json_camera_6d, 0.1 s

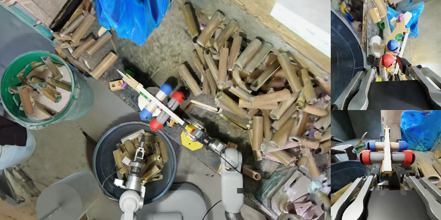R 86 62 1170, -76 -58 30, 62 -78 6, 40. L -112 147 1140, 18 -88 44, 19 -40 -89, 41. Camera 1321, 0 -8 -100
{"right": {"position": [0.086, 0.062, 1.170], "rotation": [-0.205, -0.231, -0.951, 0.621, -0.782, 0.056], "gripper": 0.040}, "left": {"position": [-0.112, 0.147, 1.140], "rotation": [-0.965, -0.245, -0.096, 0.192, -0.403, -0.895], "gripper": 0.041}}

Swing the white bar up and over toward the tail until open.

{"right": {"position": [0.084, 0.063, 1.171], "rotation": [-0.205, -0.237, -0.949, 0.621, -0.782, 0.061], "gripper": 0.000}, "left": {"position": [-0.088, 0.166, 1.147], "rotation": [-0.977, -0.139, 0.161, -0.074, -0.488, -0.870], "gripper": 0.040}}
